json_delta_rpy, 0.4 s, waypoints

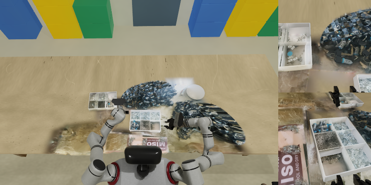R 361 -186 110, 24 63 -74, 96 -25 10, 27. L 475 145 91, 45 -2 -89, -2 -100 1, 26. Camera -97 9 1317, 53 1 -85, 0 -100 -1

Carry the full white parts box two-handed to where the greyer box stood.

{"right": {"position": {"x": -33.6, "y": 28.5, "z": -13.6}, "rotation": {"roll": -6.0, "pitch": 5.0, "yaw": 11.4}}, "left": {"position": {"x": -15.2, "y": -48.9, "z": 0.1}, "rotation": {"roll": -0.5, "pitch": 2.1, "yaw": -0.9}}}
